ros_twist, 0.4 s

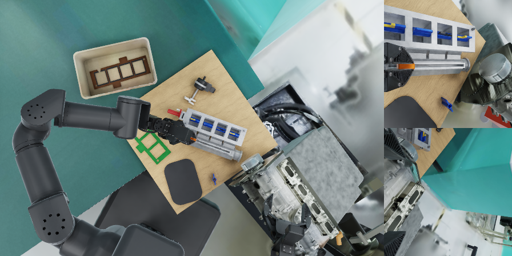R 374 -336 271, 80 19 -57, 25 -97 2, 108. L 376 49 132, 10 -61 -79, -98 -17 1, 10. Camera 356 33 1532, 4 3 -100, 50 -87 0

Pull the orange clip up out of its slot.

right_twist: {linear: {x: 0.000, y: 0.000, z: 0.000}, angular: {x: 0.00, y: 0.00, z: 0.00}}
right_gripper: {position: 0.108}
left_twist: {linear: {x: 0.000, y: 0.000, z: -0.018}, angular: {x: 0.00, y: 0.00, z: 0.00}}
left_gripper: {position: 0.000}
